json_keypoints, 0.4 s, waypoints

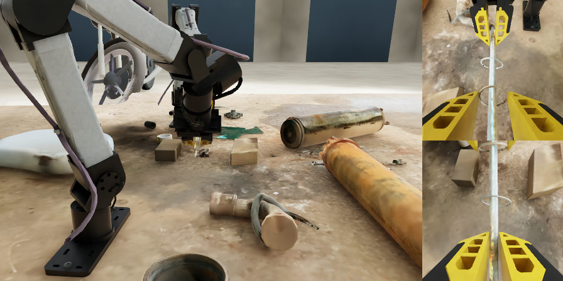R 144 -168 102, -10 64 -76, 99 12 -3, 10. L 129 -47 132, 8 -73 -68, -99 -12 1, 37. Camera 251 -934 330, -9 95 -28, 100 10 0
{"right": {"points": [156.7, -245.1, 193.6, 129.5, -170.3, 102.5, 159.5, -166.6, 101.6]}, "left": {"points": [119.1, 40.4, 213.5, 100.5, -50.1, 131.8, 157.5, -43.3, 131.4]}}

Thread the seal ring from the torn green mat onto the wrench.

{"right": {"points": [156.6, -245.4, 193.0, 134.5, -170.0, 101.8, 154.4, -167.4, 101.4]}, "left": {"points": [120.5, 35.6, 207.6, 104.5, -52.7, 124.0, 154.8, -47.1, 123.8]}}
